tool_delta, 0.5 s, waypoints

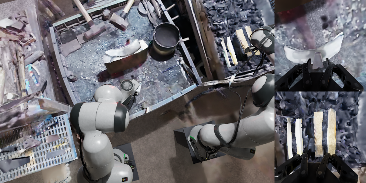R 752 1022 471, 2 99 14, 97 -5 25, 52. L -63 1279 206, -1 100 -1, 100 1 3, 66. Camera 1304, 0 98 18, 100 0 0

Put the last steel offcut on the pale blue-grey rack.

R501502498500500500500 L500499498500500500499
